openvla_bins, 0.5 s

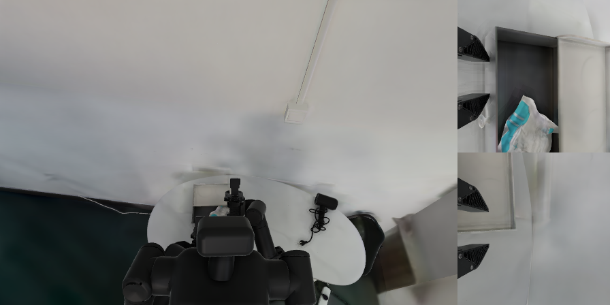R 33 222 1230, -2 -11 99, 100 2 2, 45. L -140 413 1231, -2 -5 100, 100 1 2, 45. Camera 1253, 2 -62 -78

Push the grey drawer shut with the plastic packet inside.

128 128 128 128 128 128 105 127 75 167 128 128 128 104
